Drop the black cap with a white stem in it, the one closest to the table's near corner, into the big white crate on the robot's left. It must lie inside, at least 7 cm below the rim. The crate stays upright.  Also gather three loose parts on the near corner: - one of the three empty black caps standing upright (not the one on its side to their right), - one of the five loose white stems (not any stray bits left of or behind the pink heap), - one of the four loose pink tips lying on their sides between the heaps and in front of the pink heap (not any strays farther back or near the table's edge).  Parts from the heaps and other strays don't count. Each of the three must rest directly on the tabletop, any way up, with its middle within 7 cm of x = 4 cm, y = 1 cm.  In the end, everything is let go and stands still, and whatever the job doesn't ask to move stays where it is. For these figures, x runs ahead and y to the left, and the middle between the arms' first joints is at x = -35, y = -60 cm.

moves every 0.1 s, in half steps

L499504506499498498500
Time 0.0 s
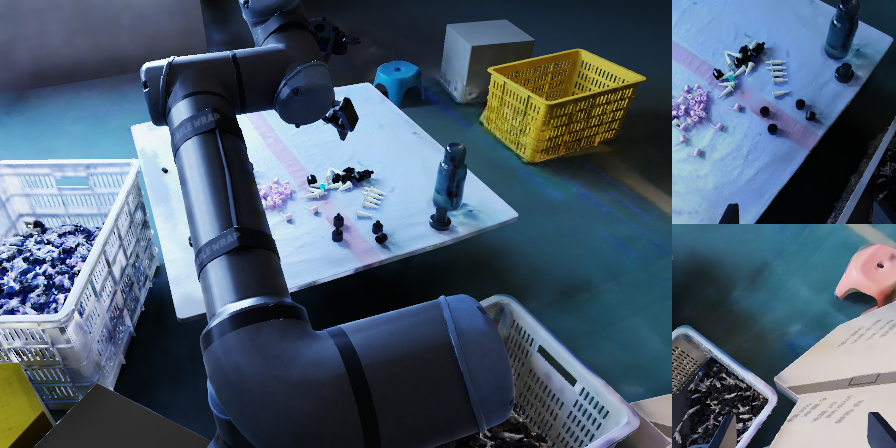C539 R656626377521588543590500457088 L493622457520587546589504455087

L495512518495494496500
L491528540489486495500
L485550568482478491500
L480574593475468488500
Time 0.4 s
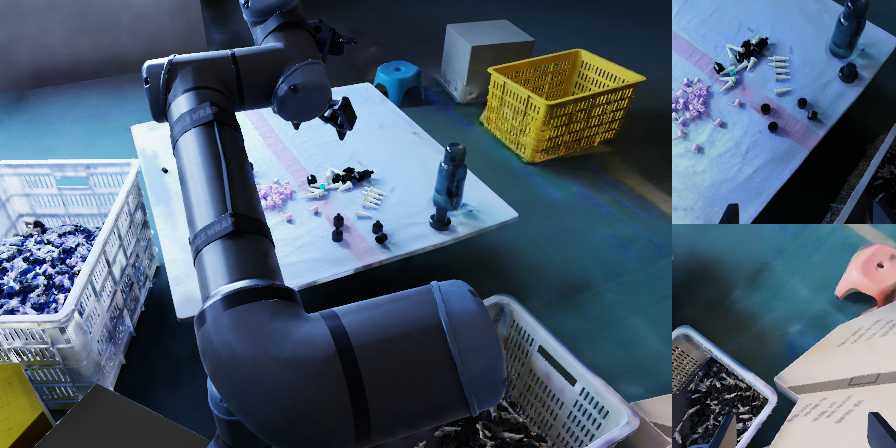C539 R656626377521588543590500457088 L492625461519588543591500460087

L480600617468460488500
L483628637462452487500
L489656649458444487500
L498684655457440490500
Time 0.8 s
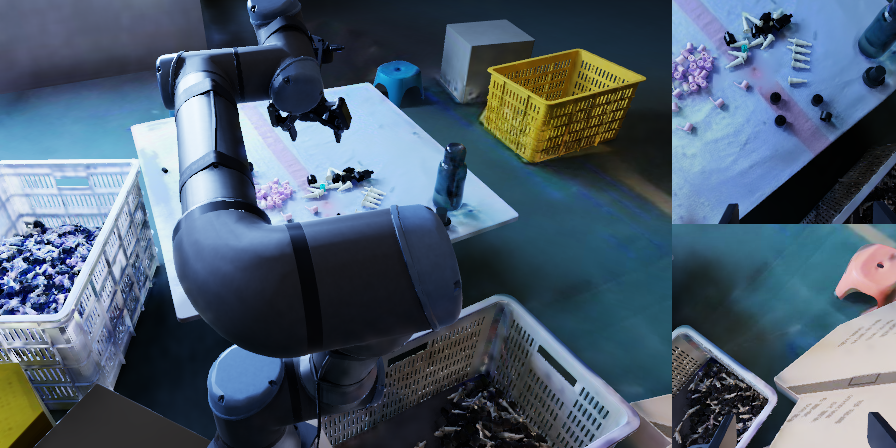C539 R656626377521588543590500457088 L490637474518592534596491475087

L509710653455436494500
L510670616466450496500
L518686606466448499500
L527700598468446502500
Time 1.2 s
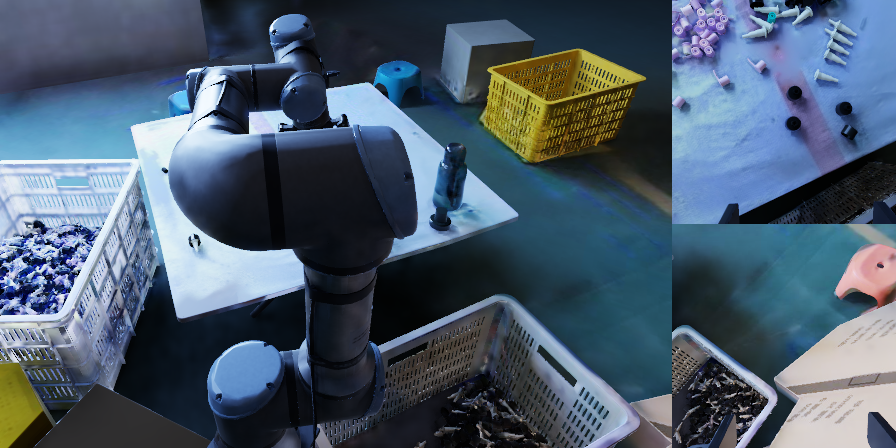C539 R656626377521588543590500457088 L491659491514597522599486501087

L534724593466442506500
L541742586467442508500
L534690561474456508500
L535686549477458508500
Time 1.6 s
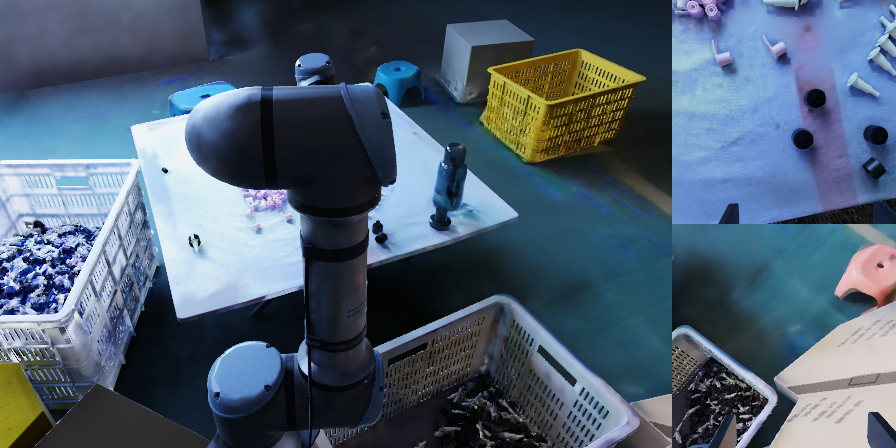C539 R656626377521588543590500457088 L495686502508599510596490526087

L535676534481460511500
L535670527482462512500
L531652520485466510500
L523618513488476508500
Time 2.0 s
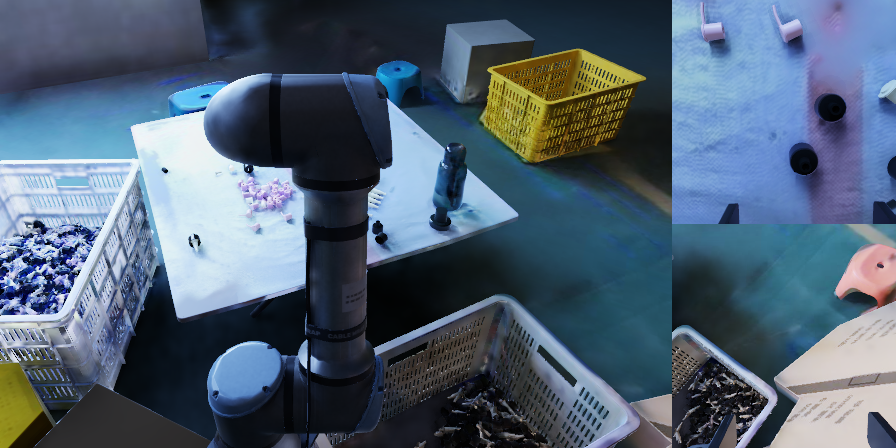C539 R656626377521588543590500457088 L499708506502600502590497543087

L516578509492484506500
L509546503495492503500
L506524501
L503512501
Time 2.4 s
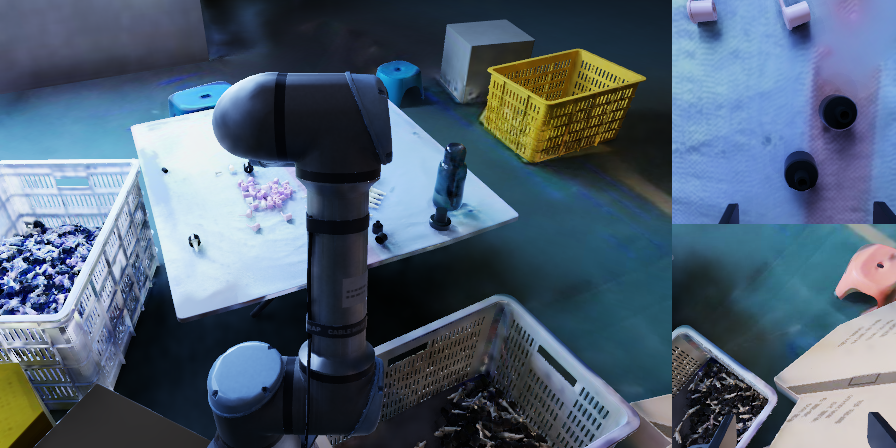C539 R656626377521588543590500457088 L501715507500600500588500548087

L501506502
hold
hold
hold
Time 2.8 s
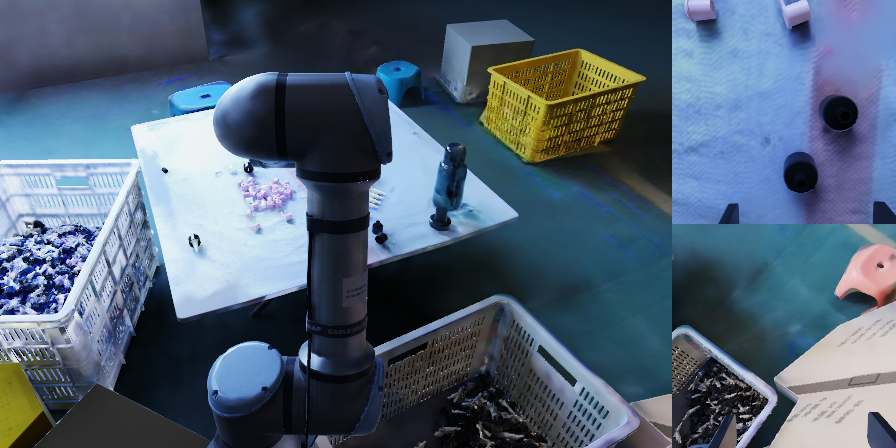C539 R656626377521588543590500457088 L501716507500600500588500548087

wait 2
L498520504
L492560513
L491580516
L491572511
L493552507
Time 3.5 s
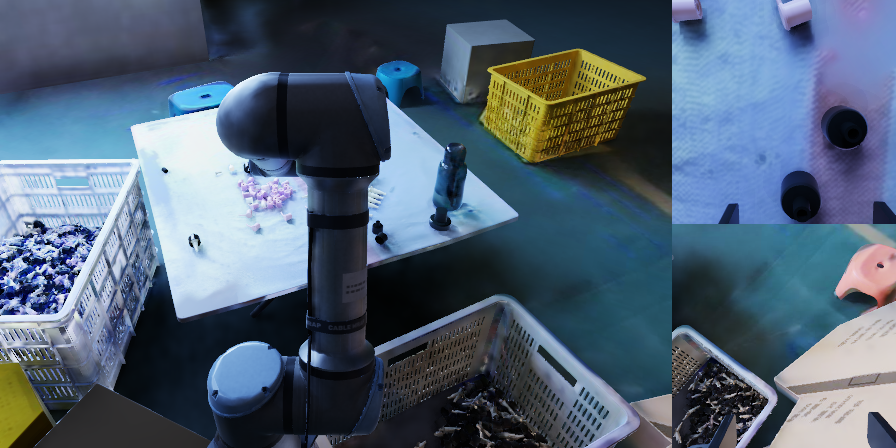C539 R656626377521588543590500457088 L500722509500600500588500548087

L495530503
L496516501
L497508499
L499504498
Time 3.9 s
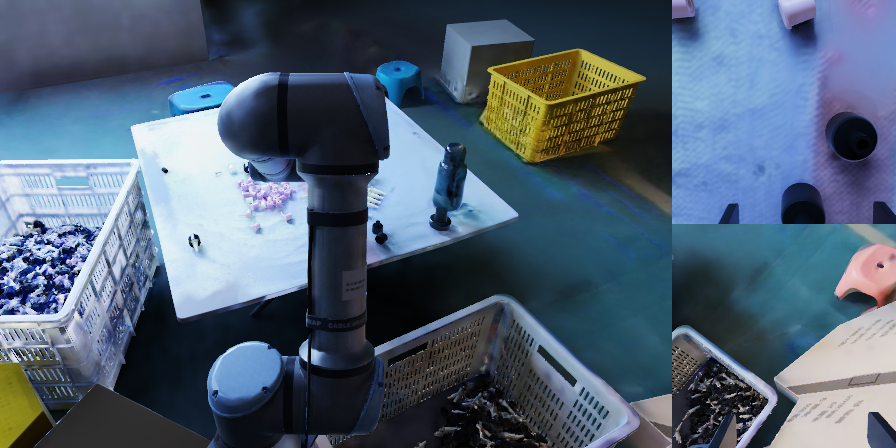C539 R656626377521588543590500457088 L500726509500600500588500548087

hold
hold
hold
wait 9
L500500500500500500460
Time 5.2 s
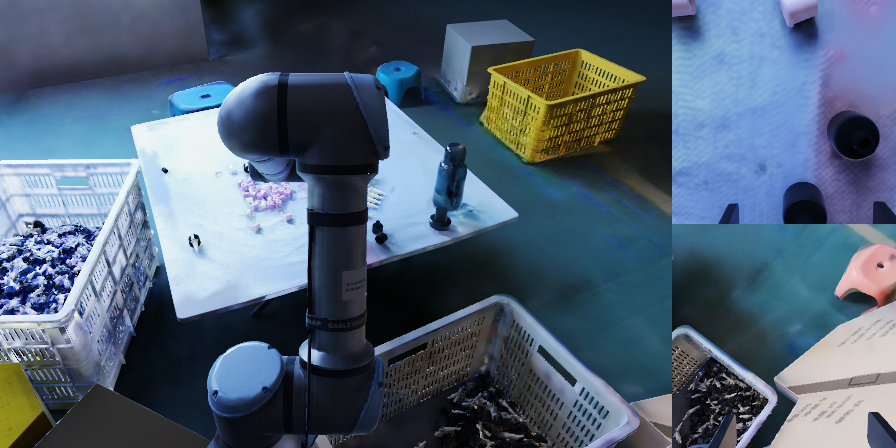C539 R656626377521588543590500457088 L500726509500600499588500548087

L500500500500500500460
L500500500500500500460
hold
L500500500500500500460
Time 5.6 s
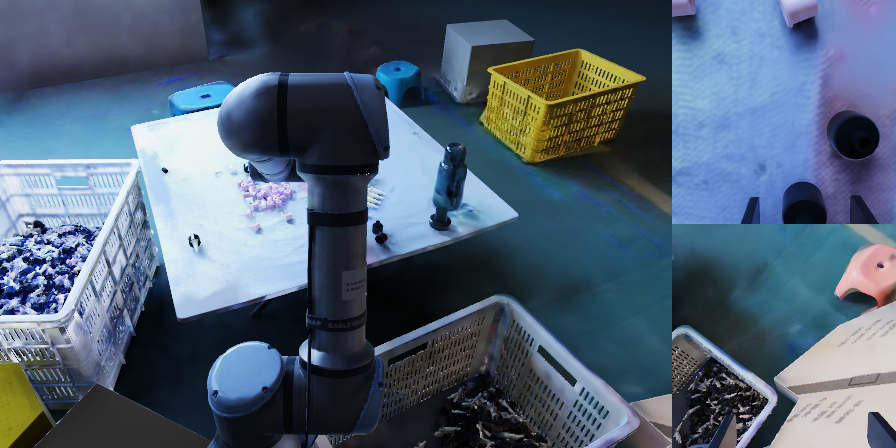C539 R656626377521588543590500457088 L500726509500600499588500548055

L500502500500500500460
L500502500500500500460
L500502500500500500460
L500502500500500500460
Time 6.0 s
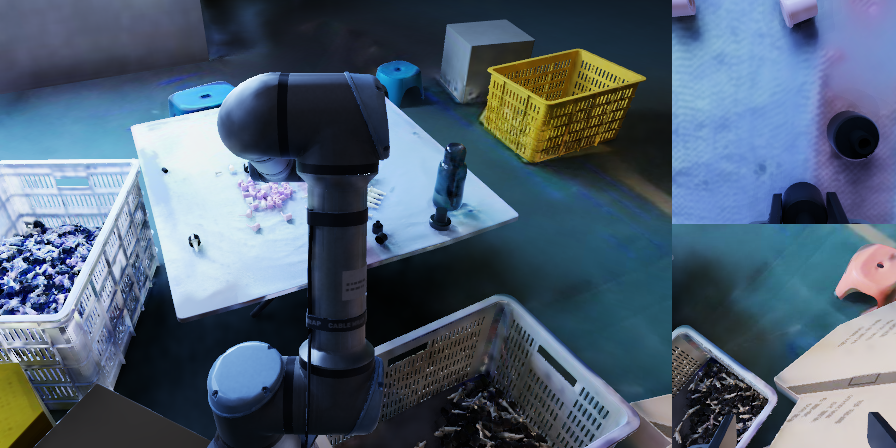C539 R656626377521588543590500457088 L500726509500600500588500548033

L500502500500500500467
L500492500500500500473
L500480500500500500473
L500470500500500500473
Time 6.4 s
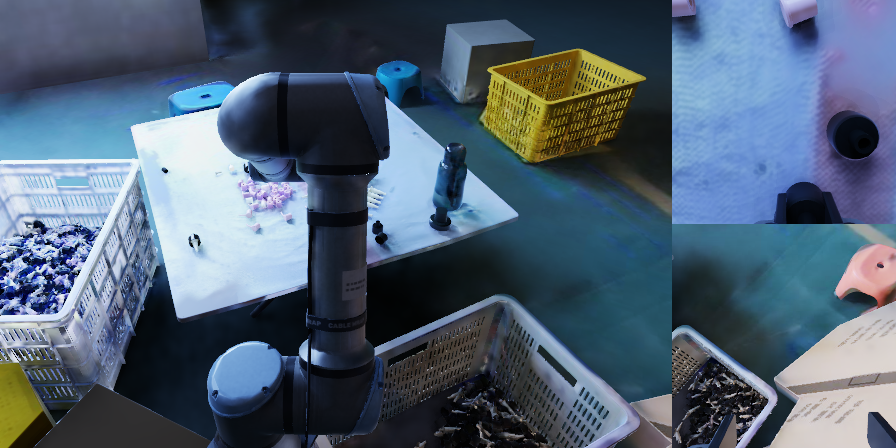C539 R656626377521588543590500457088 L500726509500600500588500548026

L500460500
L500456500
L500454500
L500452500
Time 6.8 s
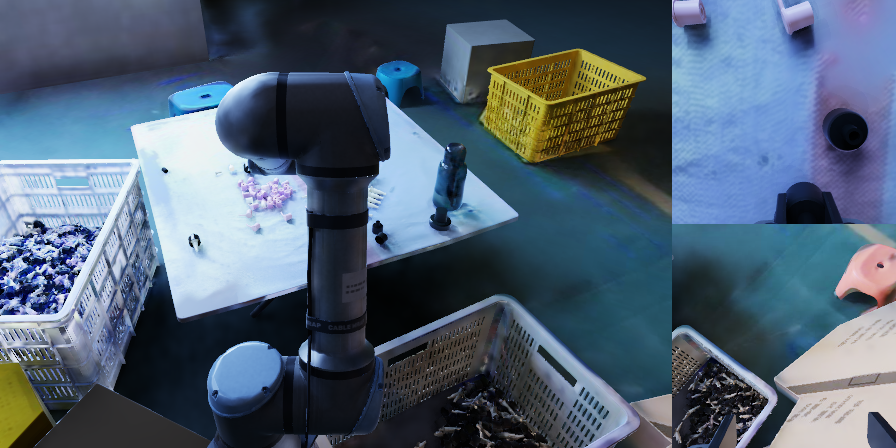C539 R656626377521588543590500457088 L500721509500600500588500548026

L500452500
L500462500
L500474500
L500484500
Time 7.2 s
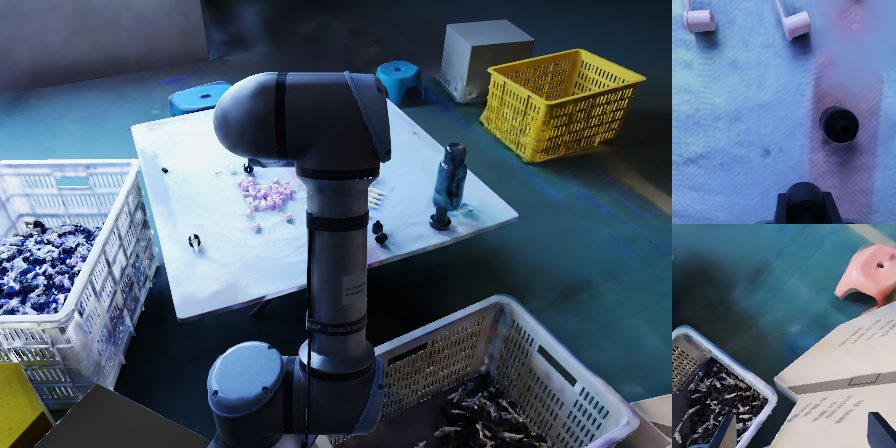C539 R656626377521588543590500457088 L500717509500600500588500548026

L500490500
L500494500
hold
hold
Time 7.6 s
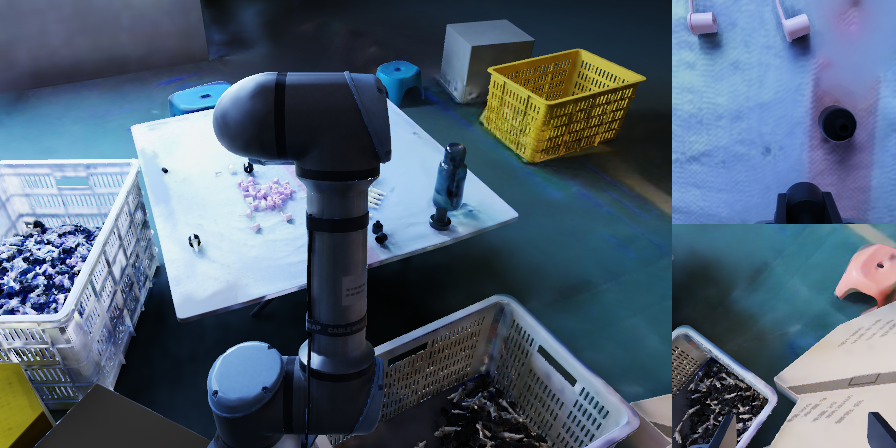C539 R656626377521588543590500457088 L500715509500600500588500548026

hold
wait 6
L471508493500494500490
L402518472500480500490
L313532437500464500490
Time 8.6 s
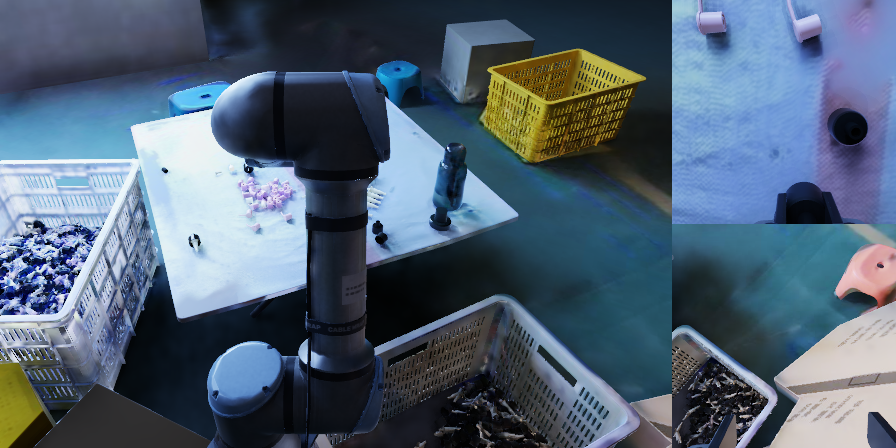C539 R656626377521588543590500457088 L495717508500600500586500550026

L237544395500446500490
L275536405500454500490
L266542373500448500490
L288542360500450500490
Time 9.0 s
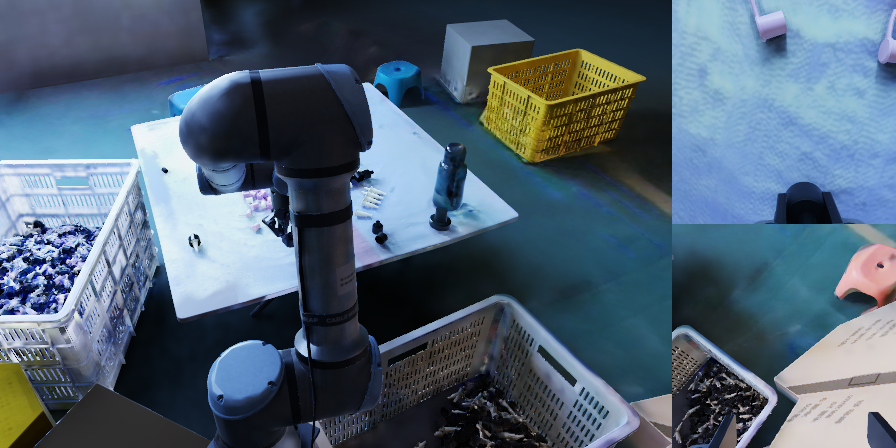C539 R656626377521588543590500457088 L467722496500600499574500567026

L324536370501456502490
L375526401501468502490
L424514438501480502490
L461506466500488500490
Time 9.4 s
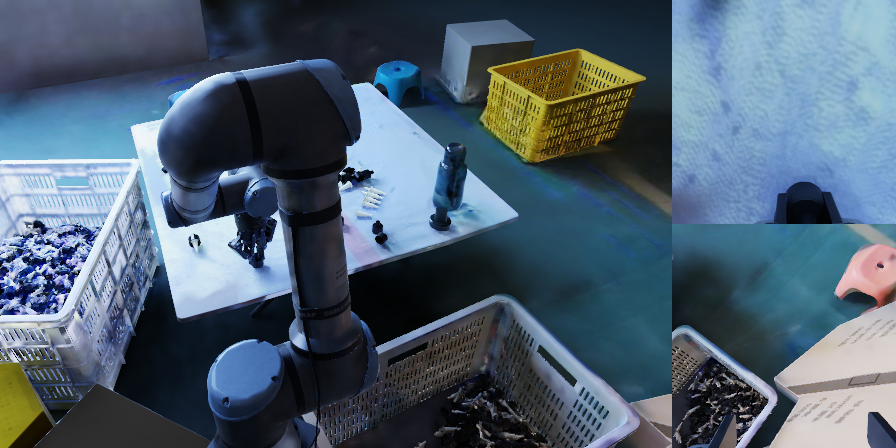C539 R656626377521588543590500457088 L450726483500600500564500577026

L480502485
L490498492
L495498496
L497498499
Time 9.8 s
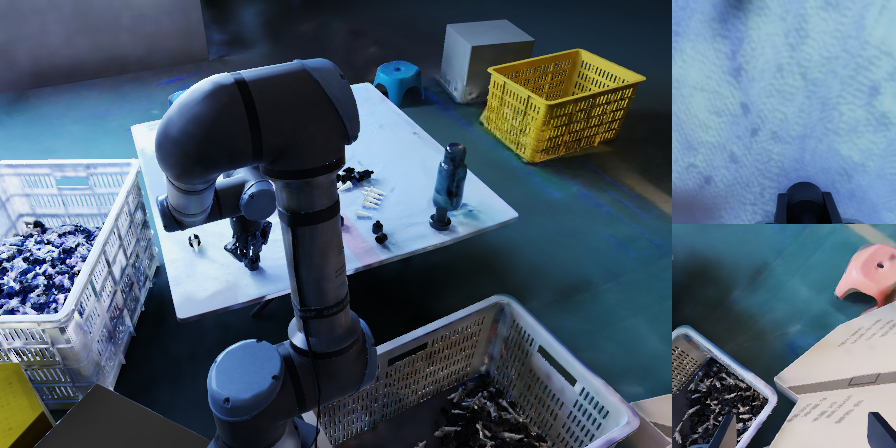C539 R656626377521588543590500457088 L448726482500600500562500578026

hold
hold
hold
L501500502500502500514
L501502502500502500512
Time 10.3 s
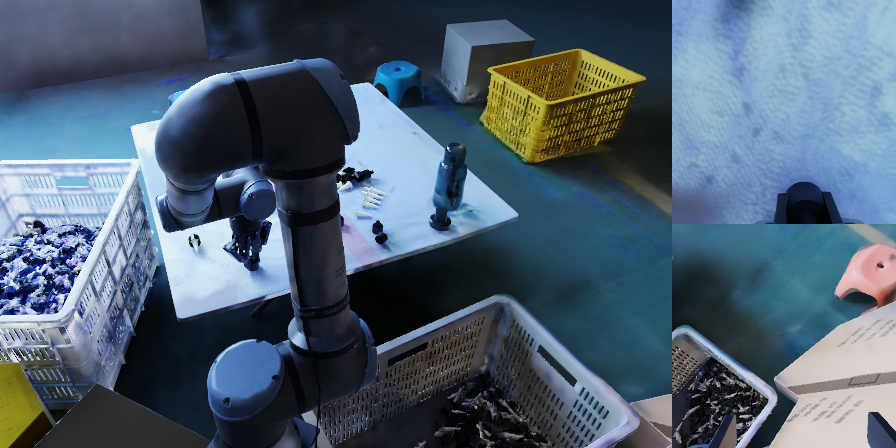C539 R656626377521588543590500457088 L448726482500600500562500579026

L501504502501502502513
L501506502500502500512
L500496500500500500513
L499488498
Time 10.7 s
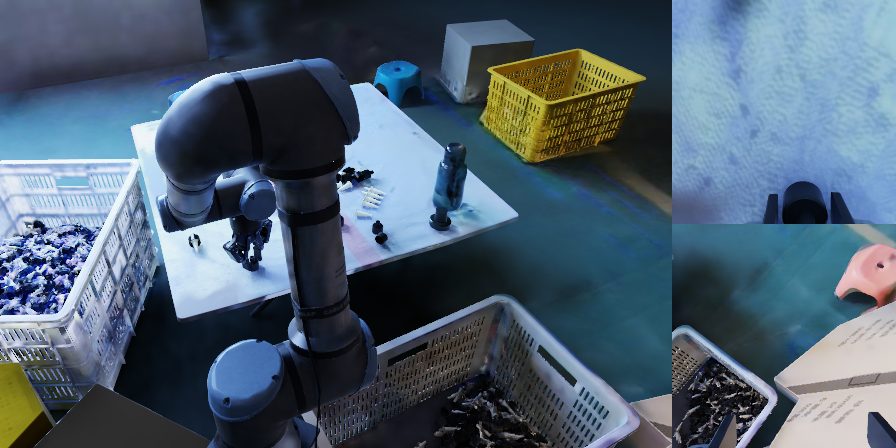C539 R656626377521588543590500457088 L448726482500600500562500578038

L501478497
L500468500
L500464500
L500464500
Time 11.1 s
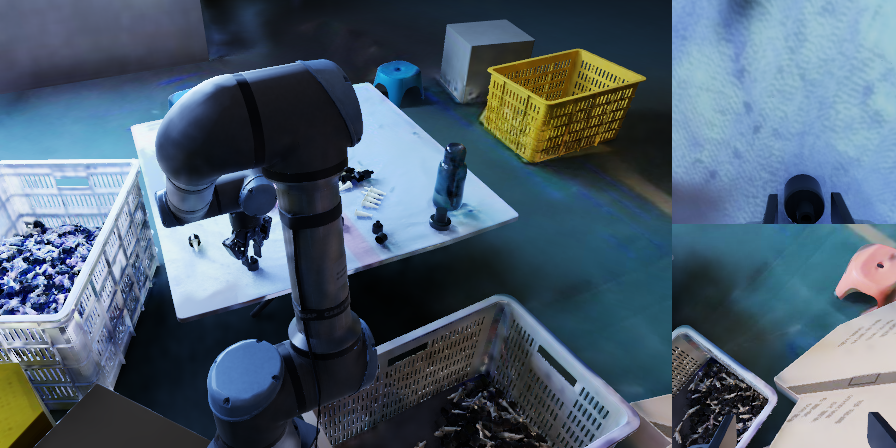C539 R656626377521588543590500457088 L448723482500600499562500578039

L500464500
L500464500
L500472500
L500480500
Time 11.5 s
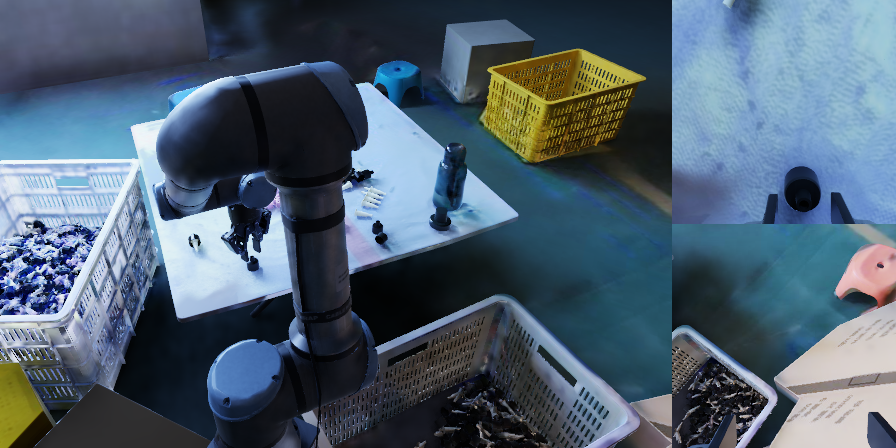C539 R656626377521588543590500457088 L448718482500600499562500578039

L500488500
L500494500
hold
hold
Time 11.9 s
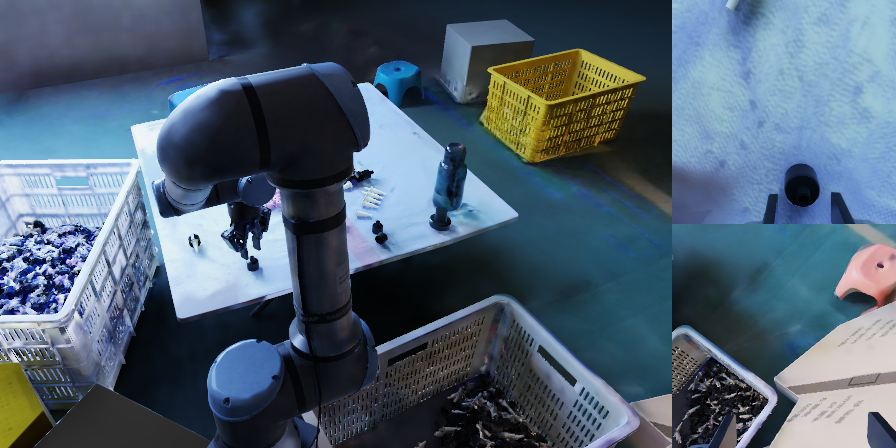C539 R656626377521588543590500457088 L448717482500600500562500578039

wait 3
L502502506
L514498524500496500500
L532494555500492500500
L556490590500484500500
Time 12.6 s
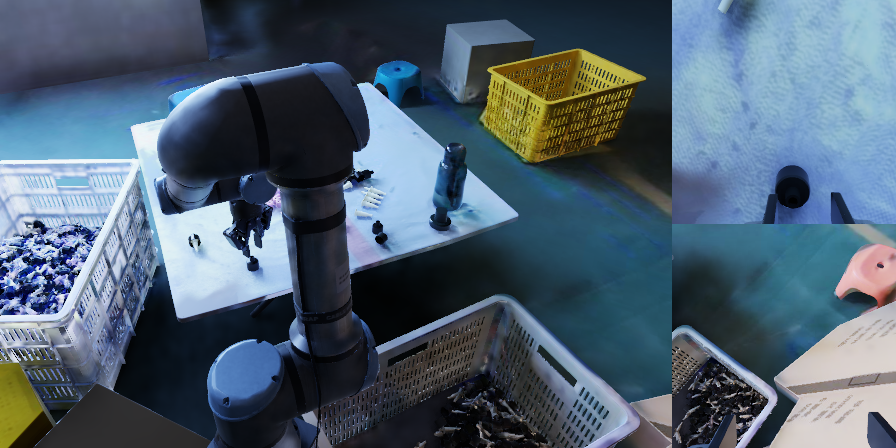C539 R656626377521588543590500457088 L450717485500600500561500579039

L584486622500478500500
L616486648500474500500
L647486666500470500500
L680490675500466500500
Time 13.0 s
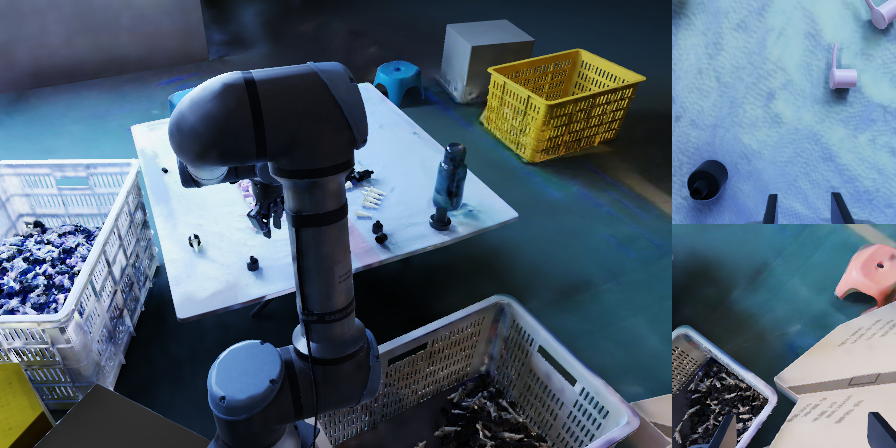C539 R656626377521588543590500457088 L462715502500600500552500585039

L707494672500464500500
L668498628500472500500
L680502618500472500500
L688506605500474500500
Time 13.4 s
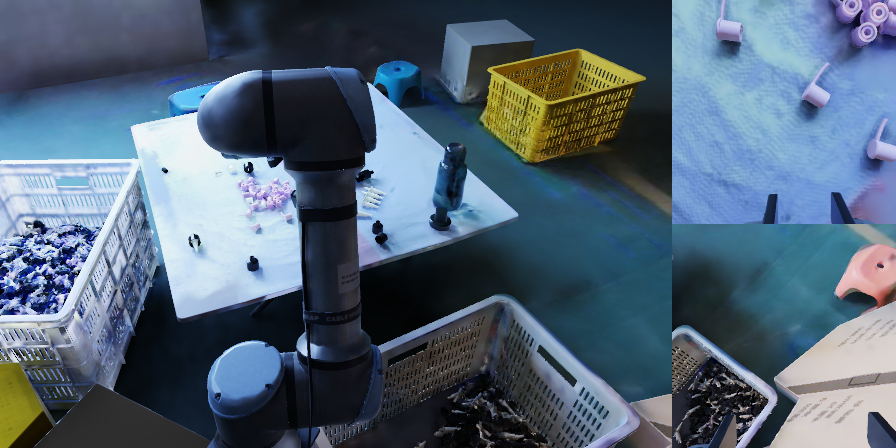C539 R656626377521588543590500457088 L484714520500600500541500591039

L702508596500474500500
L701510584500474500500
L679512565498478501500
L639510546498482501500
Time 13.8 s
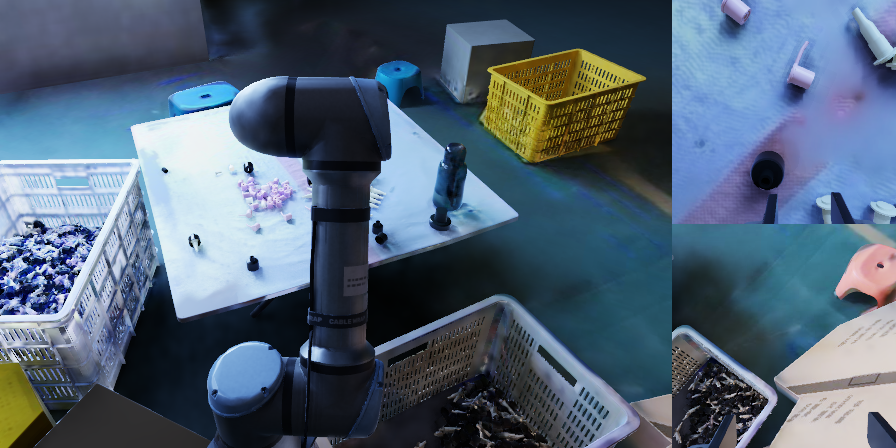C539 R656626377521588543590500457088 L505715530500600500532500595039

L591508528498488501500
L553506515500494500500
L526504507
L513502501
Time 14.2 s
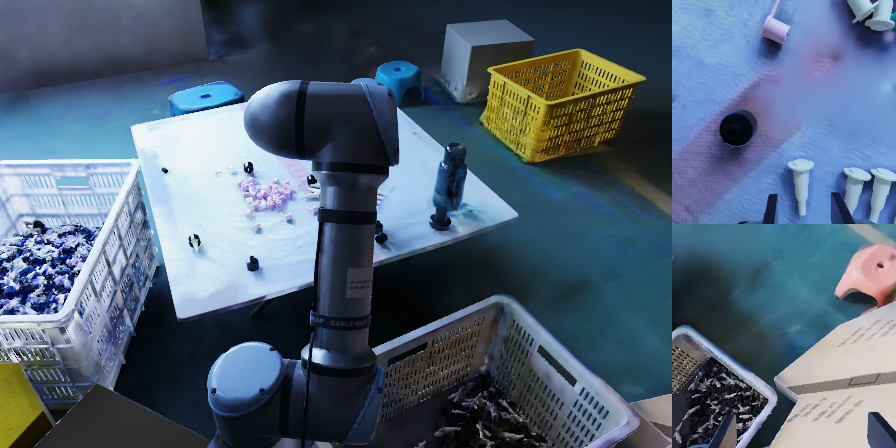C539 R656626377521588543590500457088 L515716533500600500527500596039

L506502501
hold
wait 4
L500522500
L500564500500498500500
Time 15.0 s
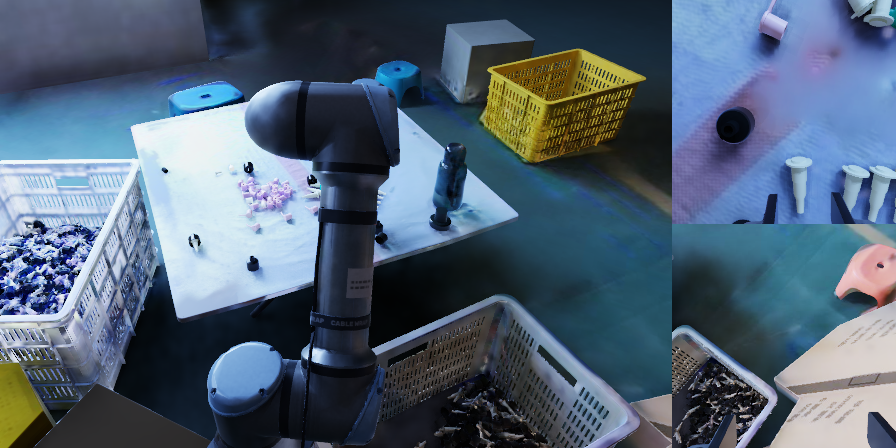C539 R656626377521588543590500457088 L516717533500600500527500596039

L501586497
L499576496
L499554496
L501532497
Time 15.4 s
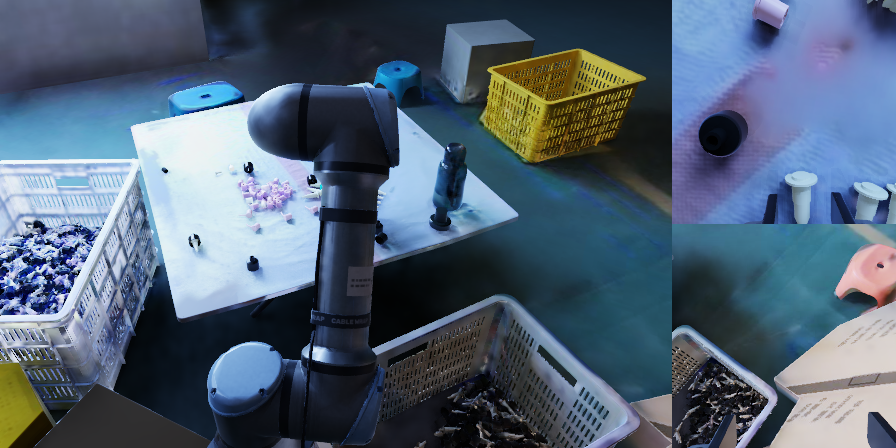C539 R656626377521588543590500457088 L516725533500600501527499596039

L501516497
L501508497
hold
hold
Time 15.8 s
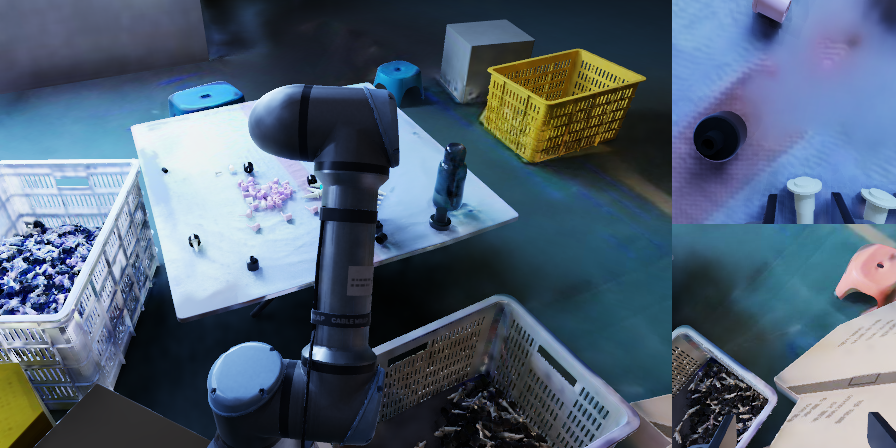C539 R656626377521588543590500457088 L516727533500600500526500596039

L500494500
L498494501
L498494501
L499494503
L499494503
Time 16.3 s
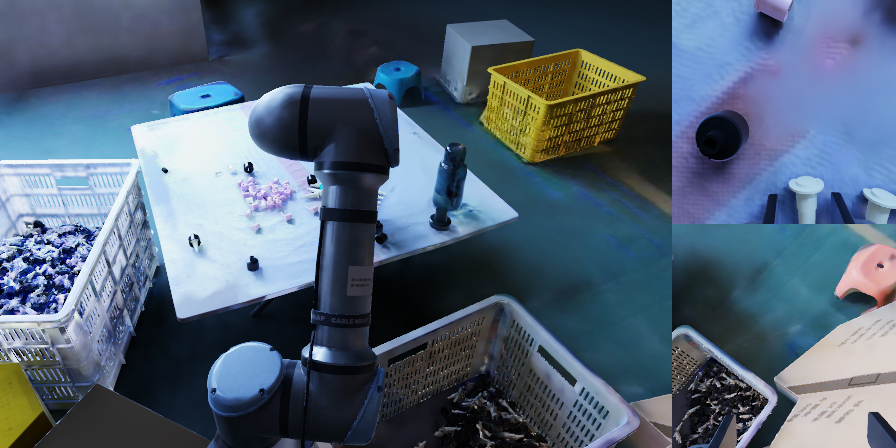C539 R656626377521588543590500457088 L516727533500600500526500596039

L499494503
hold
hold
hold
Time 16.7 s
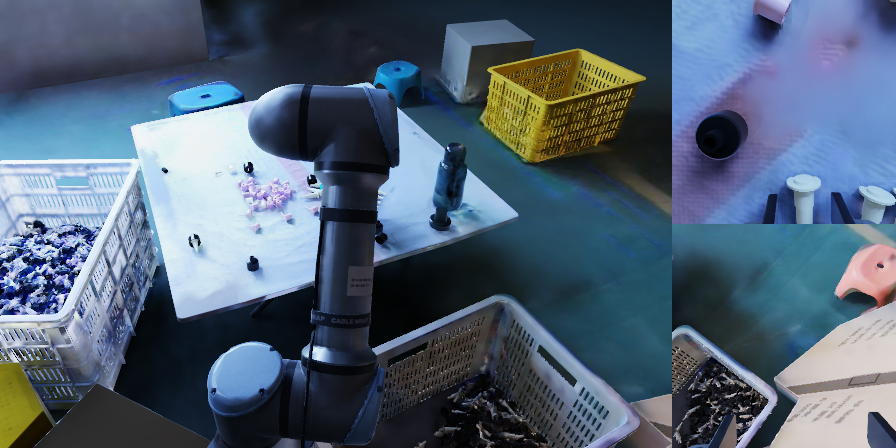C539 R656626377521588543590500457088 L516727533500600500526500596039

hold
hold
L500504500498498501461
L500504500498498501461
L500506500498498501461
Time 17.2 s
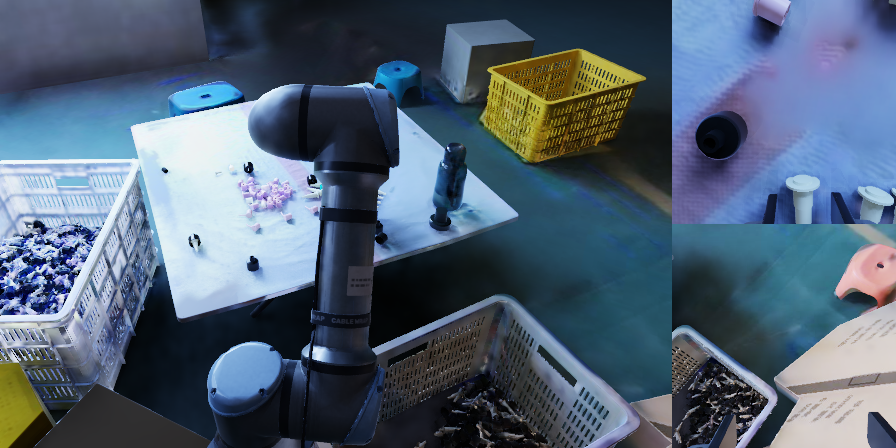C539 R656626377521588543590500457088 L516726533500600500526500596039

L502508499
L502510499499500498468
L502508499499500498485
L502498499499500498488
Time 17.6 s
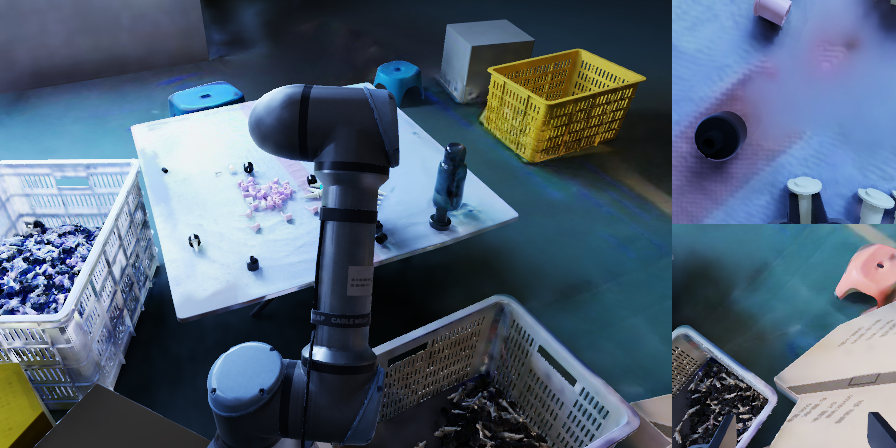C539 R656626377521588543590500457088 L516727533500600500526500597011

L501488497500500500488
L501478497500500500488
L501468497
L500460500
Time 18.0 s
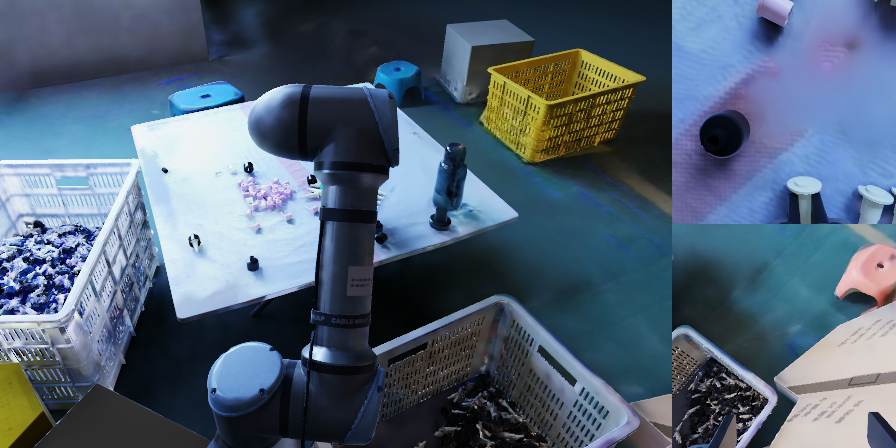C539 R656626377521588543590500457088 L516725533500600500525500597011

L500456500
L500456500
L500456500
L500456500
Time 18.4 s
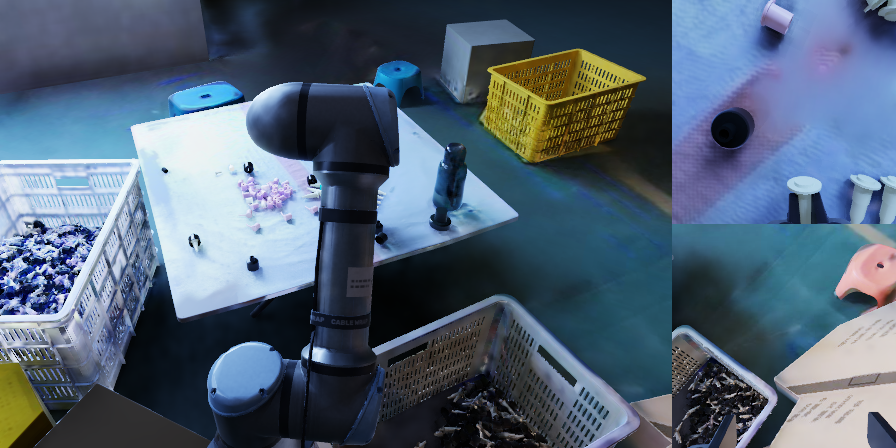C539 R656626377521588543590500457088 L516721533500600500525500597011

L500456500
L501456502
L503456501
L503466501
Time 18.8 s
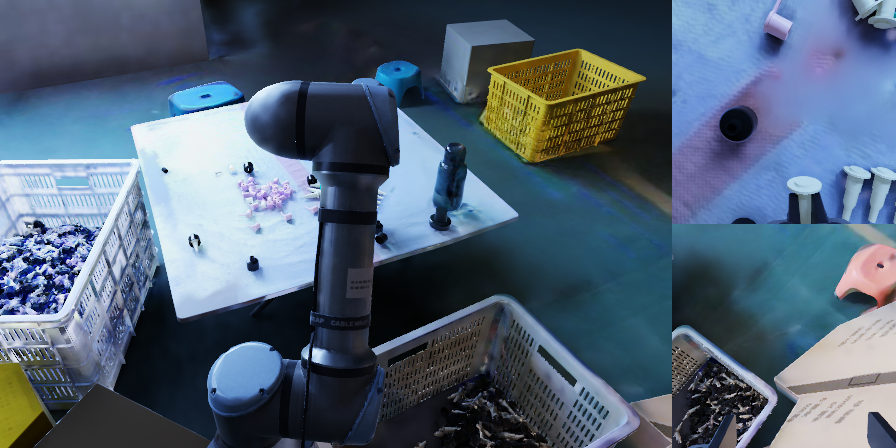C539 R656626377521588543590500457088 L516715533500600500525500597011

L502476499
L502484499
L500490500
L500494500
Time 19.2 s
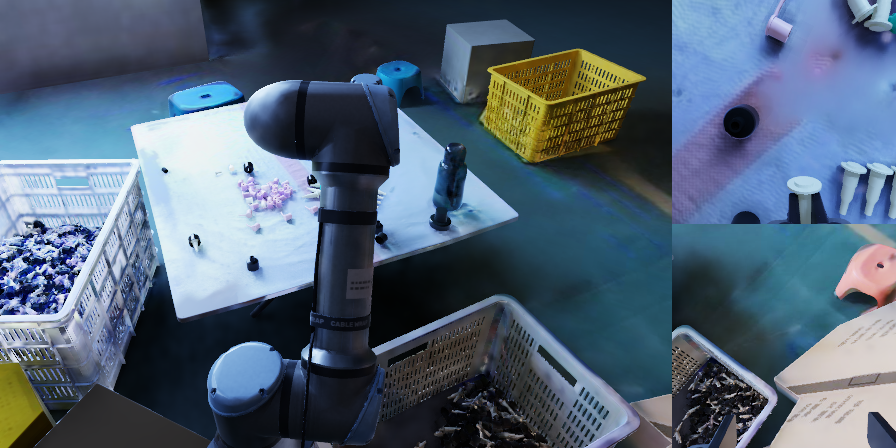C539 R656626377521588543590500457088 L516713533500600500525500597011

L500496500
hold
hold
hold
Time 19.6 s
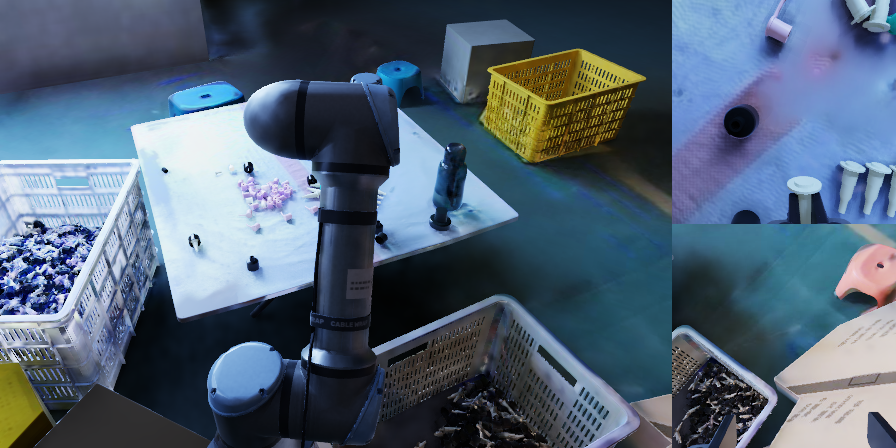C539 R656626377521588543590500457088 L516713533500600500525500597011

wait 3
L483504497
L434508491
L363516476
L286526453
L219536419
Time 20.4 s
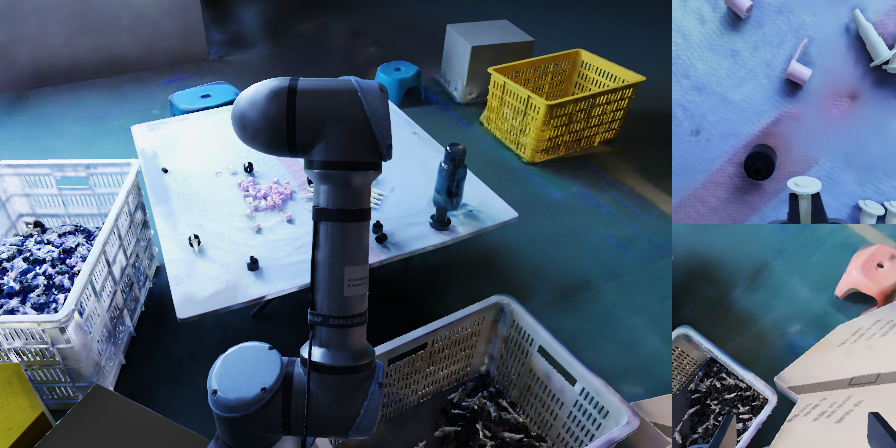C539 R656626377521588543590500457088 L502714531500600500526500597011

L265530426
L243536393
L315526415
L289532379
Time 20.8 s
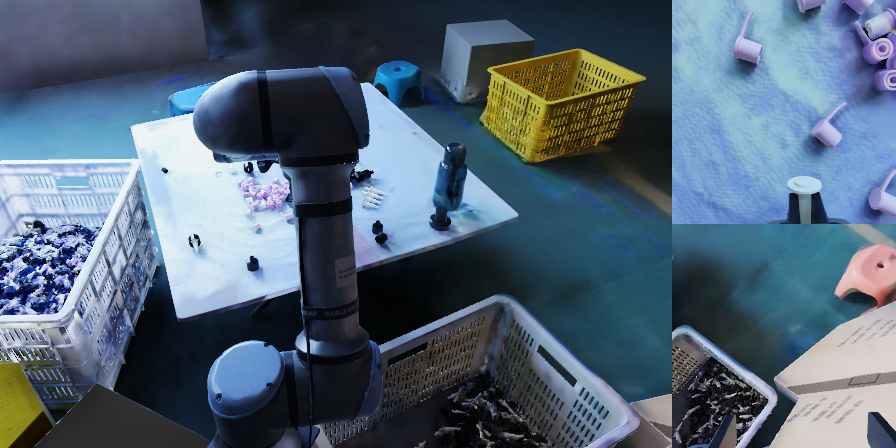C539 R656626377521588543590500457088 L472718520500600500526500597011

L277538346
L320532368
L321536345
L340536337
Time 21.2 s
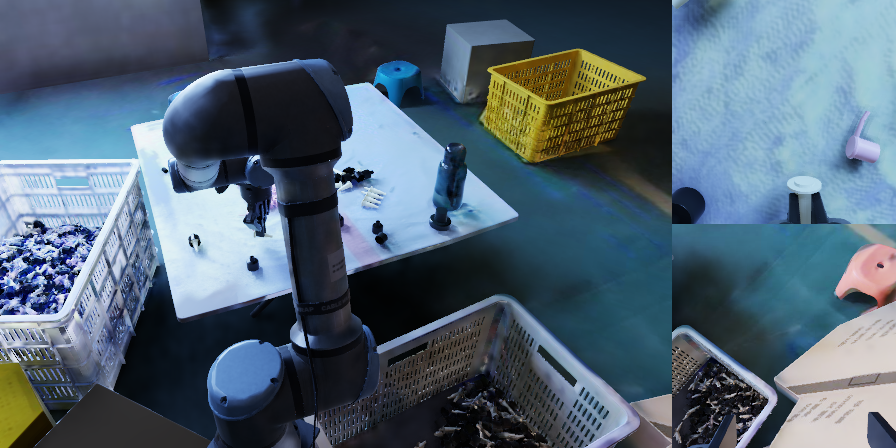C539 R656626377521588543590500457088 L449722503500600500526500597011

L359534340
L393528365
L429520405
L459512443
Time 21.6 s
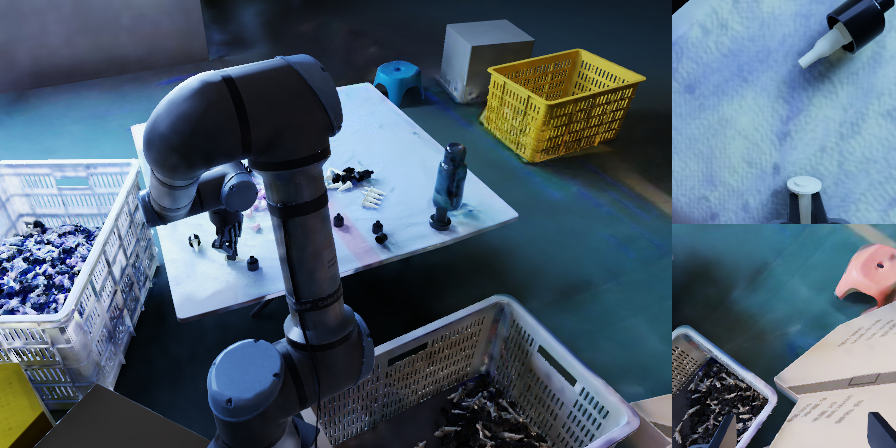C539 R656626377521588543590500457088 L434726487500600500526500597011

L480506470
L491504487
L496502493
hold
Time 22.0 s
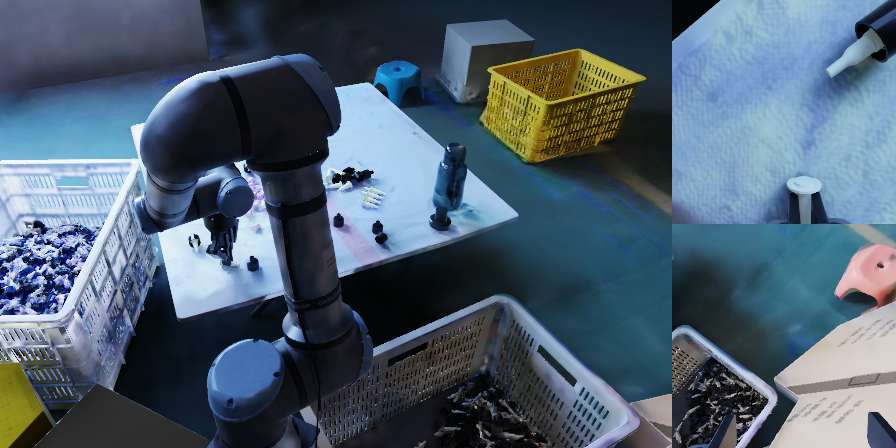C539 R656626377521588543590500457088 L433726484500600500526500597011

hold
hold
hold
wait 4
L501502502500500500533
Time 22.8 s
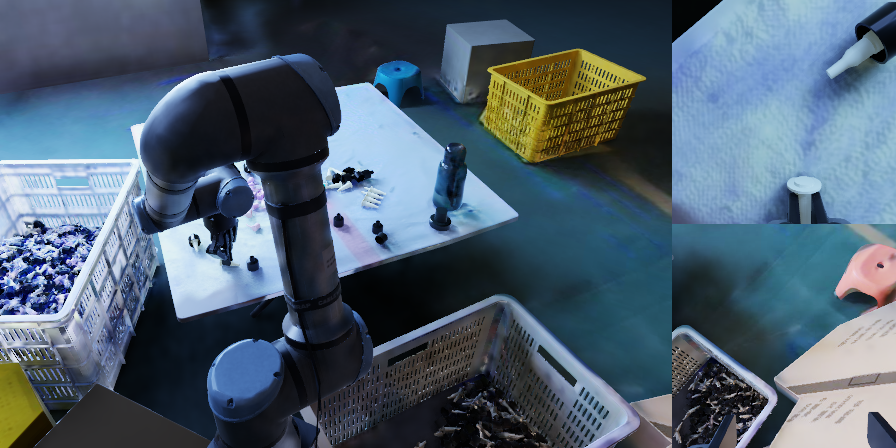C539 R656626377521588543590500457088 L432726484500600500525500597011

L500504500500500500533
L500506500500500500533
L500506500500500500533
L500496500500500500530
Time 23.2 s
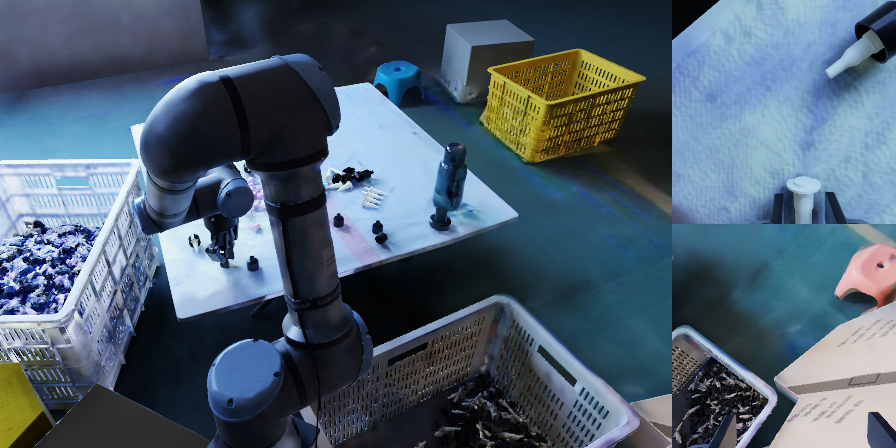C539 R656626377521588543590500457088 L433727484500600500525500597031

L500484500500500500513
L499474498
L500464500
L500460500
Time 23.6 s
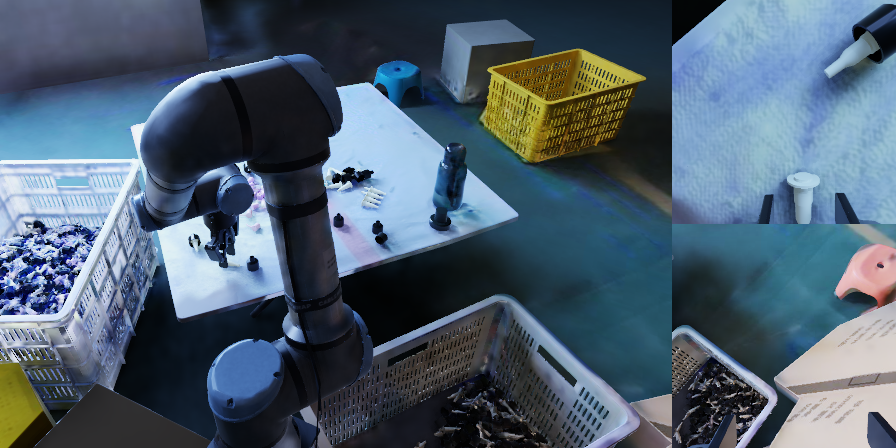C539 R656626377521588543590500457088 L433724484500600500525500597044

L500458500
L500458500
L500458500
L500468500
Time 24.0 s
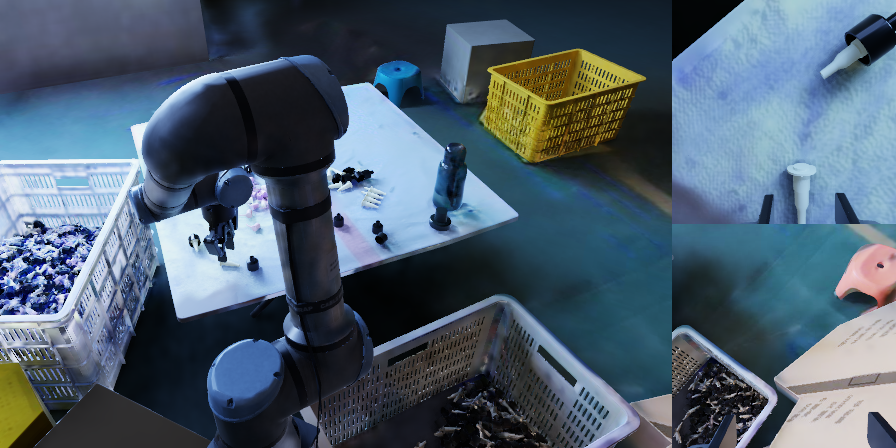C539 R656626377521588543590500457088 L433720484500600500525500597044

L499478498
L499486498
L499492498
L498494501
